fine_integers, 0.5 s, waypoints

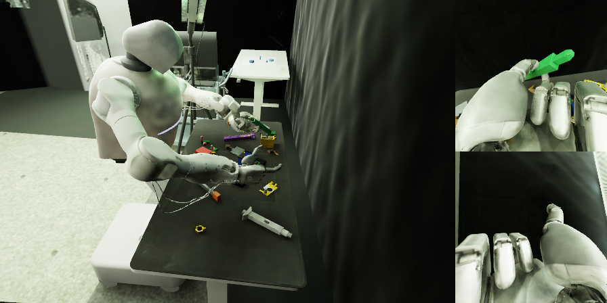R 571 -136 185, 55 83 11, -71 40 58, 95, tips -67 -41 197, -71 -154 195, -28 -80 96, -7 -84 89, 10 -90 78. L 538 184 184, 92 -32 22, -6 -67 -74, 15, tips -40 82 191, -40 105 191, -26 77 97, -6 79 93, 13 85 83. Camera 473 -1095 816, -6 84 -53, 100 7 0
57063,-13584,18544,-2903,15755,12815,9492,-6705,-4061,19710,-7090,-15358,19541,-2757,-7950,9618,-713,-8365,8890,999,-9006,7848,53846,18409,18358,-14429,9772,-21034,1471,-4034,8211,19112,-3995,10482,19124,-2551,7703,9698,-612,7860,9277,1291,8480,8340

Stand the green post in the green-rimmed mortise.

57063,-13584,18544,-2903,15755,12815,9500,-6704,-4061,19710,-7103,-15381,19533,-2757,-7950,9618,-714,-8367,8888,999,-9006,7848,54634,10324,16735,-19824,9378,-21262,0,-4032,8209,19114,-3990,10470,19118,-2552,7705,9696,-611,7859,9279,1286,8487,8334
